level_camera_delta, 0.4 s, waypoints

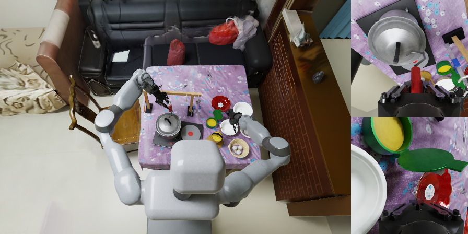R 400 1413 771, -22 72 66, -27 -69 67, 2. L -44 1154 662, 53 81 -25, 51 -6 86, 22. Camera 1463, 0 89 46, 100 0 0

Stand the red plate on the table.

R499524500500499499520 L500500500500500500478
